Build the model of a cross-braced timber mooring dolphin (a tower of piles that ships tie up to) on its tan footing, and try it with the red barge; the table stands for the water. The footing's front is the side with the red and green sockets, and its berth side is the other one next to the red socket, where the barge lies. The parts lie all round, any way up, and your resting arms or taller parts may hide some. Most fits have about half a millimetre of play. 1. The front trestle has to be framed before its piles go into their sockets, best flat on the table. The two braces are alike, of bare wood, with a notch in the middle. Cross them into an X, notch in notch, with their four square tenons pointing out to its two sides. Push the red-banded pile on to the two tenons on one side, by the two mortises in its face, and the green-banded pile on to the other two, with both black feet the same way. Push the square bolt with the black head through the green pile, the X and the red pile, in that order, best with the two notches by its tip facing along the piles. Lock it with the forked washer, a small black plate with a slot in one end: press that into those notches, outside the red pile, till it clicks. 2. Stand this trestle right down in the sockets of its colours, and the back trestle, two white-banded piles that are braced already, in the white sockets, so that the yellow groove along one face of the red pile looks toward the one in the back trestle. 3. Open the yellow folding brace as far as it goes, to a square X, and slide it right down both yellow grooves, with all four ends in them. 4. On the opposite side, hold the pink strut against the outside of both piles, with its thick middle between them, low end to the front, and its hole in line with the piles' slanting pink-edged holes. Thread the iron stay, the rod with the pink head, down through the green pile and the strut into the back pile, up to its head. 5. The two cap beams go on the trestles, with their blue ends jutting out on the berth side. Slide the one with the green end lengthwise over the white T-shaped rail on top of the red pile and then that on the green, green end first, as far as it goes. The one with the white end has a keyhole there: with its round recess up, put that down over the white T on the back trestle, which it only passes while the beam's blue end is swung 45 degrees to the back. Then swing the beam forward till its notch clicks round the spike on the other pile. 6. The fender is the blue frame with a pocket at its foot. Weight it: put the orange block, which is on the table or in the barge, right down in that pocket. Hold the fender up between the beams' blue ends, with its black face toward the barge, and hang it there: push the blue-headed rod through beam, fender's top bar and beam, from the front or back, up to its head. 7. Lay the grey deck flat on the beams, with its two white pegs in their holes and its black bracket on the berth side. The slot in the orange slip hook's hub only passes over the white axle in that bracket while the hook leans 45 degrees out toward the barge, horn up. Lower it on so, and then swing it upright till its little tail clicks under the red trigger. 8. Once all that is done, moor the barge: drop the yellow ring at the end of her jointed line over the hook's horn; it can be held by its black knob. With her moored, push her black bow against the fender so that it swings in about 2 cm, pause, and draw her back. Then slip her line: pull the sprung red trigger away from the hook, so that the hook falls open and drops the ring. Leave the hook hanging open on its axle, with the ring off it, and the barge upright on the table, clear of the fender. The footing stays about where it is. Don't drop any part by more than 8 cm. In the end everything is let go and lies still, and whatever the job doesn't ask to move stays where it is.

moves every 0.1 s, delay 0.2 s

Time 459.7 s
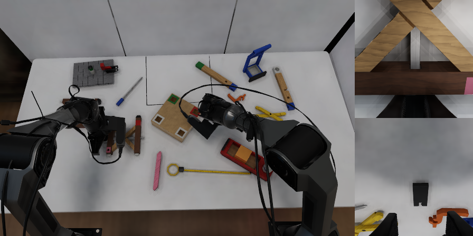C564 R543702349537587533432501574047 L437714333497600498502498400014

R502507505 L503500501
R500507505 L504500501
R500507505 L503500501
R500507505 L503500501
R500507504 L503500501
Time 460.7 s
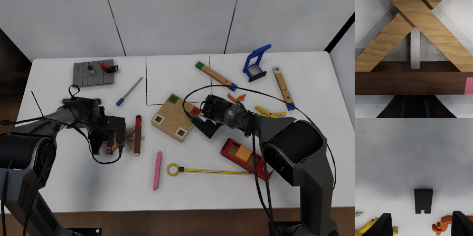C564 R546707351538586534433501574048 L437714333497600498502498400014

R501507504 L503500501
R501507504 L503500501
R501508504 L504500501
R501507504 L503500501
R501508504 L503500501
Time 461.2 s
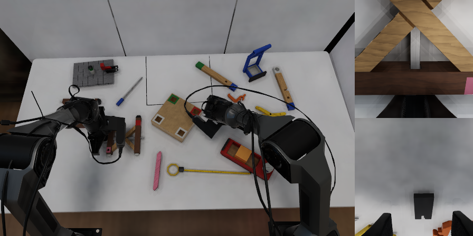C564 R548710353538586534433500574048 L437714333497600498502498400014

R501508504 L504500501
R500507504 L503500501
R500508503 L503500501
R500509503 L503500501
R499508503 L504500501
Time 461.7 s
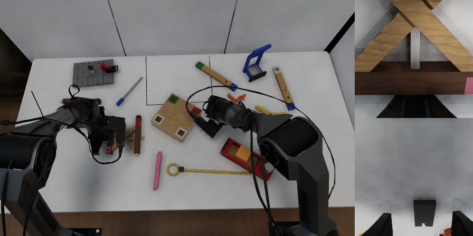C564 R549712354538586533433501574048 L437714333497600498502498400014

R499507501 L503500501
R498507499 L503500501
R499508498499500501500 L503500501
R500500500500500500500 L503500501
L504500501
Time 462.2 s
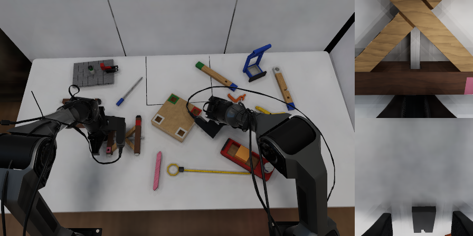C564 R549714355538586534433500574048 L437714333497600498502498400014

L503500501
L503500501
R500501500500500500460 L503500501
R500501500500500500460 L503500501
R500501499500500500468 L504500501
R500501499500500500484 L503500501
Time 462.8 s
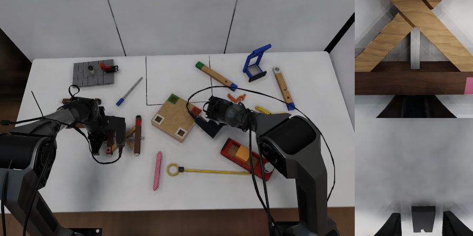C564 R549714355538586534433500574025 L437714333497600498502498400014

R500501499500500500484 L503500501
R500501499500500500484 L503500501
L504500501
L503500501
L503500501
L503500501
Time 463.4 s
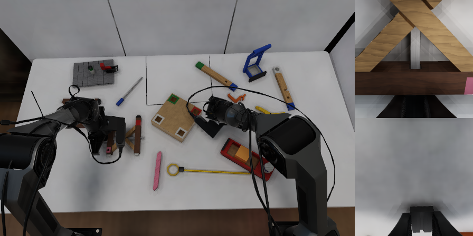C564 R549714355538586535433500574017 L437714333497600498502498400014

L504500501
L503500501
L503500501
L504500501
R499492500 L503500501
R499484501 L503500501
R499478500 L503500501
R498472501 L503500501
R493465503505501504490 L504500501
R488460504509501508490 L503500501
R479455510516503515490 L503500501
R472455514521504520490 L503500501
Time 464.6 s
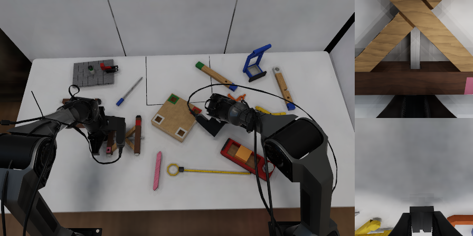C564 R549706354537586536433497574017 L437714333497600498502498400014

R460455521525506528490 L504500501
R451453526528506533490 L503500501
R442454526526505540490 L503500501
R435455524523504544490 L503500501
R428458516516501547490 L504500501
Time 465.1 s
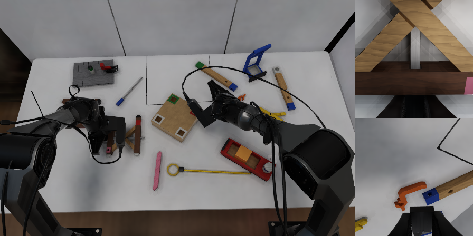C564 R536691360511580558450454573017 L437714333497600498502498400014

R424460509510499549490 L504500501
R421465497502496550490 L503500501
R420470489495494550490 L503500501
R421478477487491546490 L503500501
R423485469480489543490 L503500501
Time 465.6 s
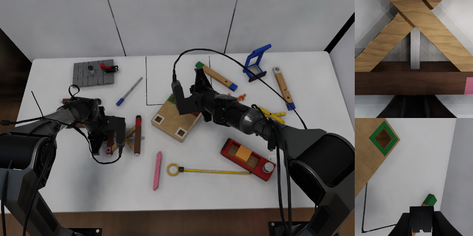C564 R507680362463566565491428569017 L437714333497600498502498400014

R430496461472488538490 L503500501
R435501455467486533490 L503500501
R444509454464486527490 L504500501
R450514455462486523490 L503500501
R460523464466487517490 L503500501
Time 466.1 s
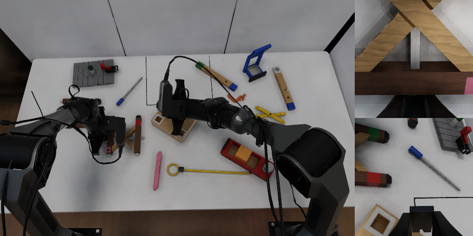C564 R482684346426559532510463592017 L437714333497600498502498400014

R467529473470488514490 L503500501
R478529487482493510490 L503500501
R486526496493496507490 L503500501
R492510505500499505490 L503500501
R493495509503500505490 L503500501
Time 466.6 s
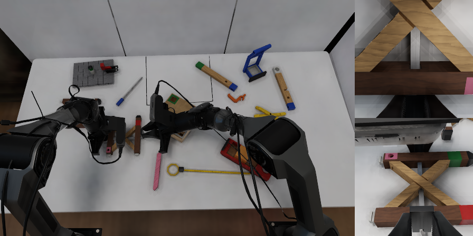C564 R471701332416554498500504600017 L437714333497600498502498400014

R494488509503500504490 L504500501
R495489508503500504490 L503500501
R495489508503500504490 L503500501
R495488508503500504490 L504500501
R496490506502501503490 L504500501
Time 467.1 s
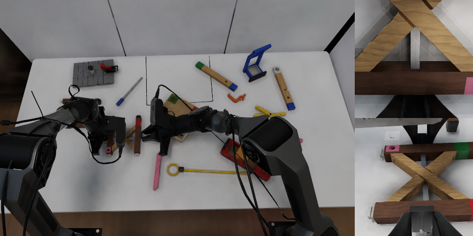C564 R471703333415553498499503600017 L437714333497600498502498400014

R498492504 L503500501
R499495502 L503500501
R499496501 L503500501
R499496501 L503500501
R499497501 L503500501
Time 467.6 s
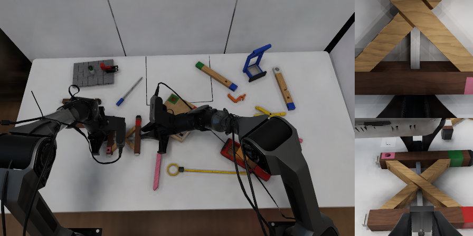C564 R470701334414551499500502600017 L437714333497600498502498400014

R500497500 L503500501
R500498500 L503500501
L503500501
L503500501
L503500501
L503500501
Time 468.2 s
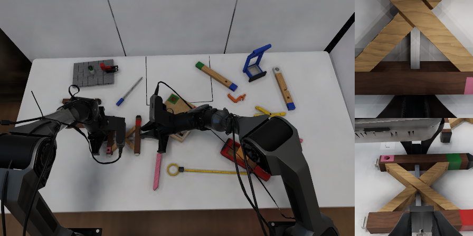C564 R470700334414550499500501600017 L437714333497600498502498400014

R500502499500499499490 L503500501
R499504497500498499490 L503500501
R498505497 L503500501
R496507497 L503500501
R496509497 L503500501
R497512497 L503500501
R498514497 L503500501
R498514497 L503500501
R498513497 L503500501
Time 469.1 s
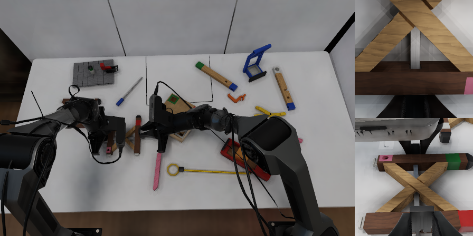C564 R469702335414551499500501600017 L437714333497600498502498400014

R498512498 L503500501
R499514497 L503500501
R501516496499499498490 L503500501
R503519495498499497490 L503500501
R504521495498500496490 L503500501
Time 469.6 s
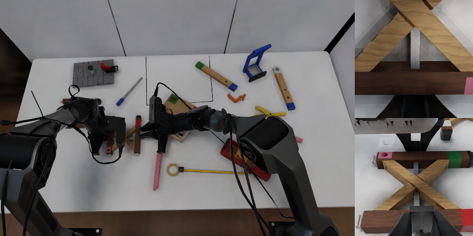C564 R469703335413550499499501600017 L437714333497600498502498400014

R504524494498500495490 L503500501
R505526494497500494490 L503500501
R506527494497500494490 L503500501
R507529493497500494490 L503500501
R507532492497500493490 L503500501
R508535492496500492490 L503500501
R509537491496500491490 L503500501
R510539491496500491490 L503500501
R511542490496500490490 L503500501
R511542491496500490490 L503500501
R512545490495500490490 L503500501
R513547489495500489490 L503500501
R513549488495500488490 L503500501
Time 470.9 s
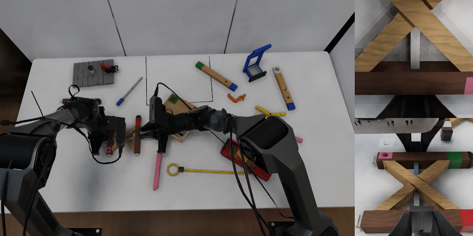C564 R469703335413549499499500600017 L437714333497600498502498400014

R514552487495500488490 L503500501
R515554487495500487490 L503500501
R516557486495500486490 L503500501
R516557486495500486490 L503500501
R517560485495500485490 L503500501
R518562485494500485490 L503500501
R519565484494500484490 L503500501
R500500500500500500490 L503500501
L503500501
R501507498 L503500501
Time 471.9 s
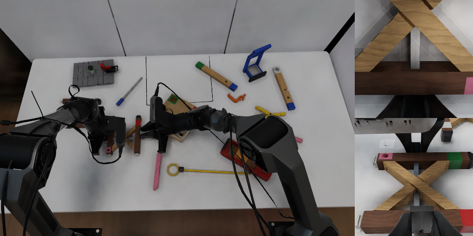C564 R469703335412548498499501600017 L437714333497600498502498400014

R502509499 L503500501
R501509496499500495490 L503500501
R501509493499500493490 L503500501
R501509493499500493490 L503500501
R501509494500500495490 L503500501
R501509494500500496490 L503500501
R503512494499499496490 L503500501
R504515494499499495490 L503500501
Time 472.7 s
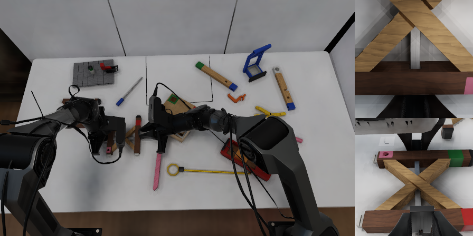C564 R469703334414551499499502600017 L437714333497600498502498400014

R504515494499500496490 L503500501
R505518493499499495490 L503500501
R506521492498499494490 L503500501
R506521493498500494490 L503500501
R506524493498500494490 L503500501
R507527492498500494490 L503500501
R508529492498499494490 L503500501
R508531492498500493490 L503500501
R507531493497500494490 L503500501
R506532493497500495490 L503500501
R508534493497500494490 L503500501
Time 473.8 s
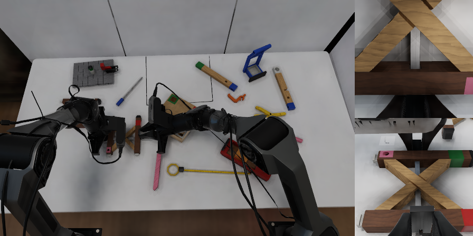C564 R469703334414551499499501600017 L437714333497600498502498400014

R509537492497500492490 L503500501
R509540491497500491490 L503500501
R510542491496500490490 L503500501
R510542491496500490490 L503500501
R511544490496500490490 L503500501
R512546489496500489490 L503500501
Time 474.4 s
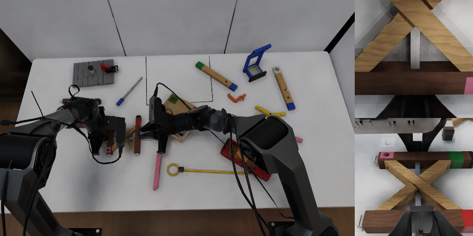C564 R469703334413549498498501600017 L437714333497600498502498400014

R513549488496500489490 L503500501
R514551488495500488490 L503500501
R514553487495500487490 L503500501
R515556487495501487490 L503500501
R516558486495501486490 L503500501
R517561485495500485490 L503500501
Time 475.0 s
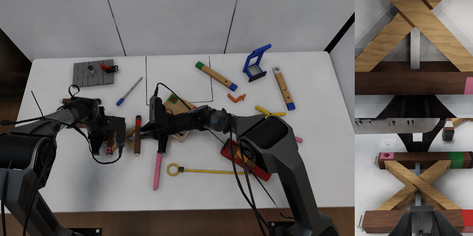C564 R469703335413549498498502600017 L437714333497600498502498400014

R518563485495500484490 L503500501
R519565485494500484490 L503500501
R520567484494501483490 L503500501
R500500500500500500490 L503500501
L503500501
R501507498 L503500501
R502509499 L503500501
R503506497499500496490 L503500501
R505504494499501494490 L503500501
R505504495500501494490 L503500501
R503505495500500495490 L503500501
R502507495499499497490 L503500501
R501507495499499497490 L503500501
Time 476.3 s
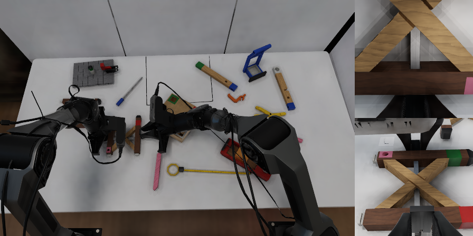C564 R470702335414551499500502600017 L437714333497600498503498400014

R501507495 L503500501
R501507495 L503500501
R501506496 L503500501
R501505497 L503500501
R501503498 L503500501
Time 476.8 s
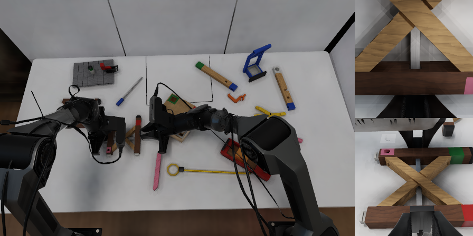C564 R470703334415552498499502600017 L437714333497600498502498400014

R501503498 L503500501
R501503498 L503500501
R501503498 L503500501
R500503499 L503500501
R500502499 L503500501
R500502499 L503500501
R500502499 L503500501
R500502499 L503500501
R500502499 L503500501
R500502499 L503500501
L503500501
L503500501
L503500501
L503500501
L503500501
L503500501
R500501500500500501490 L503500501
R499501501500500502490 L503500501
R499500501 L503500501
R499499501500500503490 L503500501
R499497501 L503500501
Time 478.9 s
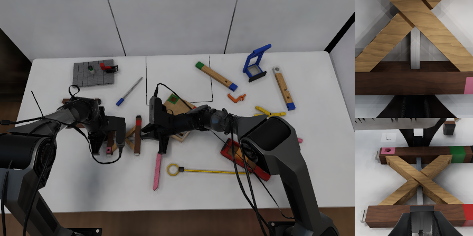C564 R470703334415553498499502600017 L437714333497600498502498400014

R498495500 L503500501
R497497501 L503500501
R497500501 L503500501
R497502501 L503500501
R497505501 L503500501
R497507501 L503500501
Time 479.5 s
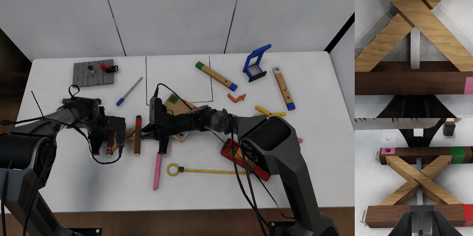C564 R470703334415552499499501600017 L437714333497600498502498400014

R498509501 L503500501
R499511501 L503500501
R501514500499500499490 L503500501
R502517500 L503500501
R503519499499501497490 L503500501
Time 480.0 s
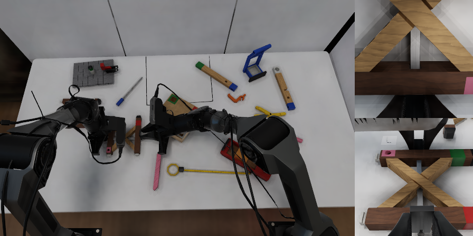C564 R470703334413550498499501600017 L437714333497600498502498400014

R504521499498501497490 L503500501
R505524498498501496490 L503500501
R505524498498501496490 L503500501
R506527497498501495490 L503500501
R507529496497501494490 L503500501
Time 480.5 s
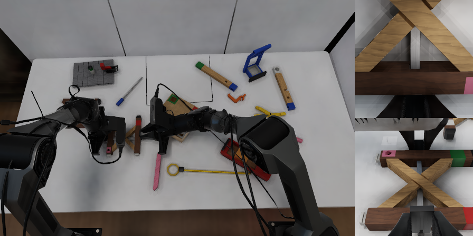C564 R470703334413550498498500600017 L437714333497600498502498400014

R507531495497501494490 L503500501
R508534495496501493490 L503500501
R509536494496501492490 L503500501
R510539494496501492490 L503500501
R510539494496501492490 L503500501
R511542493496501491490 L503500501
R512545493495501490490 L503500501
R513547492495501490490 L503500501
R514549492495501489490 L503500501
R515552491495501488490 L503500501
R516554491495501488490 L503500501
R516554491495501488490 L503500501
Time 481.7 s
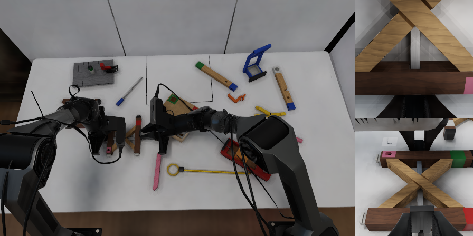C564 R470703334413549498498501600017 L437714333497600498502498400014

R517556491495501487490 L503500501
R518559490495501486490 L503500501
R500500500500500500490 L503500501
L503500501
R502507498 L503500501
R503509499 L503500501
R503511499 L503500501
R504513499499500497490 L503500501
R505515498498500496490 L503500501
R506518497498500496490 L503500501
R506518498498500496490 L503500501
R506521497498500495490 L503500501
R507524496498501494490 L503500501
R507526496498501493490 L503500501
R507527495498501493490 L503500501
R506527495498501494490 L503500501
R505528496498501494490 L503500501
R506530496498501493490 L503500501
R507533494497501492490 L503500501
R508536494497501491490 L503500501
R509538493497501491490 L503500501
R509538493497501491490 L503500501
R510541493497501490490 L503500501
R511543492497501490490 L503500501
R512546492496501489490 L502500501
R512548492496501488490 L503500501
R513549492496501488490 L503500501
R514552491496501487490 L503500501
R515555490496501487490 L503500501
R516557490496501486490 L503500501
R517559489495501485490 L503500501
R518561489495501485490 L503500501
R518563488495501485490 L503500501
R500500500500500500490 L503500501
L503500501
R501507498 L503500501
R502509499 L503500501
R503505500499501497490 L503500501
R503501501499502497490 L503500501
R503501501499502497490 L503500501
R503502501 L503500501
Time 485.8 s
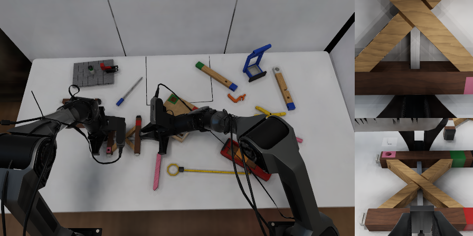C564 R469703334413550498499501600017 L437714333497600498502498400014

R503502501 L502500501
R503502501 L502500501
R503502501 L502500501
R503502501 L502500501
R503502501 L502500501
R503501501 L502500501
R503501501 L502500501
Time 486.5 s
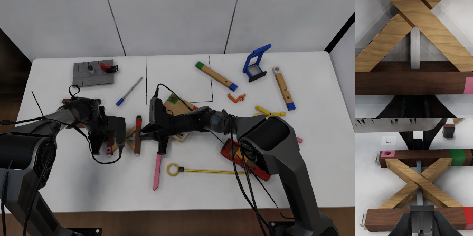C564 R469703334414551499500502600017 L438714333497600498502498400014

R502501501 L502500501
R502501502 L501500502
R501501502
hold
R500500502500500501490
R500500504500501502490
R500497503
R499495503
R498497502
R496499502501501502490
R496502502
R497504502
R497506504500500502490
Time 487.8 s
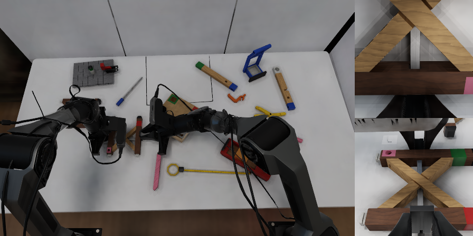C564 R470703333414551499500502600017 L438714333497600498501498400014

R498509504
R498511503
R499513502500501499490
R500515501
R500518501499501497490
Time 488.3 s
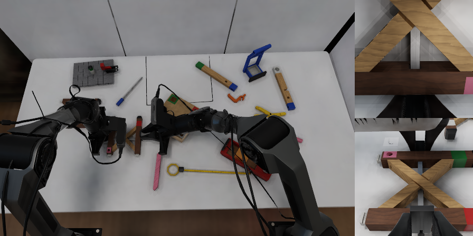C564 R470703333413548498498502600017 L438714333497600498501498400014

R501521500499501497490
R502523500499501496490
R502523500499502496490
R503526499499502495490
R504529499498502494490
R505531498498502493490
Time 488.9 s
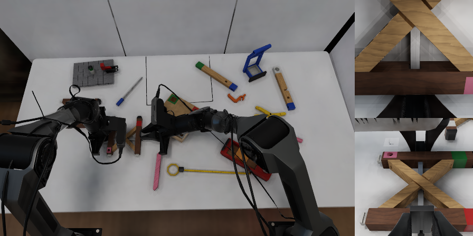C564 R470703333412548497498502600017 L438714333497600498501498400014

R506534497498502493490
R507536497497502492490
R508538496497502492490
R508539496497502492490
R509542496497502491490
R510544495497502490490
R500500500500500500490
R500500500
R501505499
R501505499
R499504500499502498490
R498503500499504498490
R498503500500503498490
R498503500
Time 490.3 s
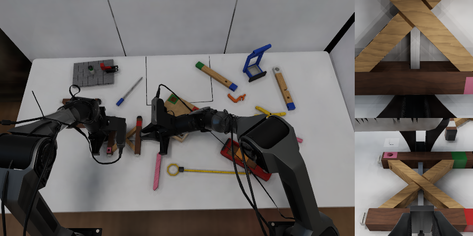C564 R470703333412548498498502600017 L438714333497600498501498400014

R499506499499502498490
R500509499499502498490
R501509499
R501512498498501497490
R502515497498501496490
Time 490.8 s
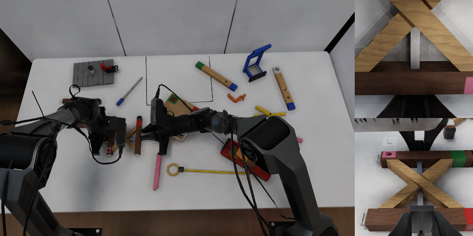C564 R470703333413549499500502600017 L438714333497600498501498400014

R502515498498501497490
R503517497499501496490
R503520497499501496490
R504523497498501496490
R504524497498500496490
R503524497499500496490
R502525498499500497490
R504527497498501496490
R505530497498501495490
R505533496498501494490
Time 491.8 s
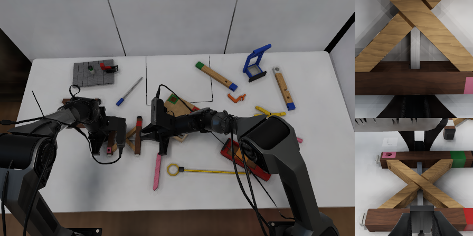C564 R470703333412548499499502600017 L438714333497600498501498400014

R506535495497501493490
R506535495497501493490
R507538495497502492490
R508540494497502491490
R509543494497501490490
R510545494497501490490
R510546493497502490490
R511550492496502489490
R512551492496502488490
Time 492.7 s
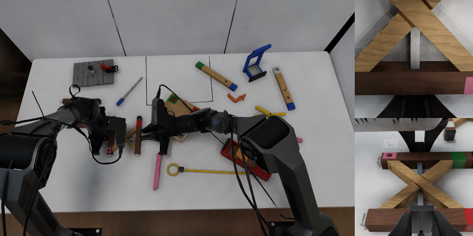C564 R470703333412547498499502600017 L438714333497600498501498400014

R500500500500500500490
hold
R501506499
R502507498
R501503498499502498490
R501499498499503497490
R500499498499503497490
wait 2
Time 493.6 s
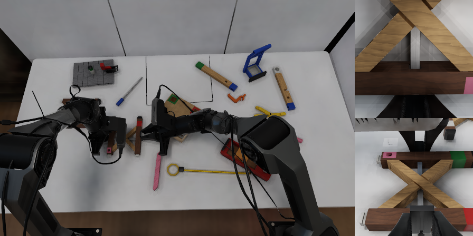C564 R470703333413549500501501600017 L438714333497600497500497400014

hold
hold
hold
R500500499499500501490
R499499500499500503490
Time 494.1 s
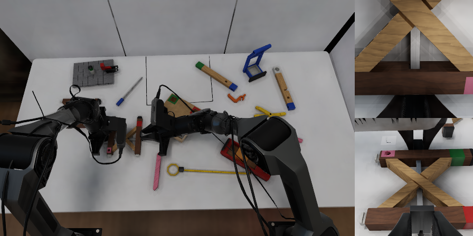C564 R470703333413550500501502600017 L438714333497600497500497400014

R499497499
R499495498
R499497498
R499499499
R499501500
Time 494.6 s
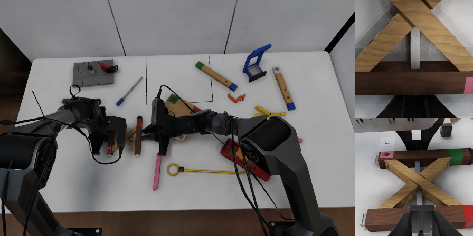C564 R470703333413549501503503600017 L438714333497600497500497400014

R499503499
R498505499501498502490
R498508499
R500510499
R501513499500499500490
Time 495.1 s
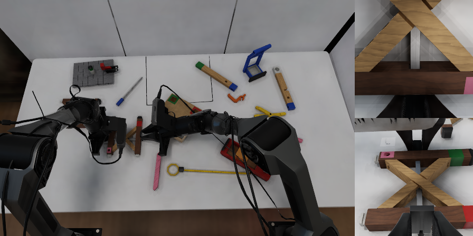C564 R470703333412548501502502600017 L438714333497600497500497400014

R501515498499500498490
R502518498
R503520497499500497490
R503522496499499496490
R504523496498499496490
